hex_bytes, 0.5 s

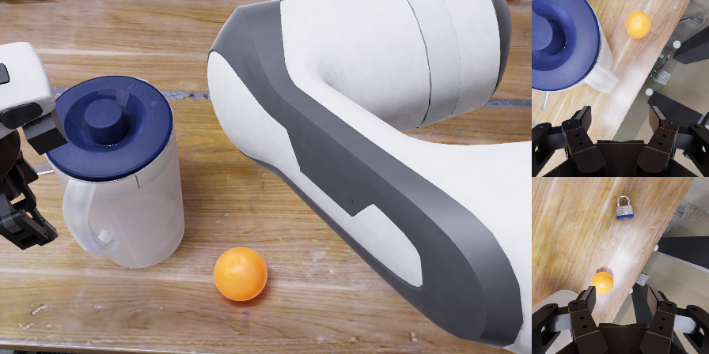R 69 545 378, 2 100 1, 40 0 -91, 59. L -237 567 346, 11 99 12, 42 6 -90, 66. Camera 885, 0 83 56, 100 0 0

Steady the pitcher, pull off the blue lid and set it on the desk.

63B5FD7F58107F86514E581B7FB82286D88F63E393
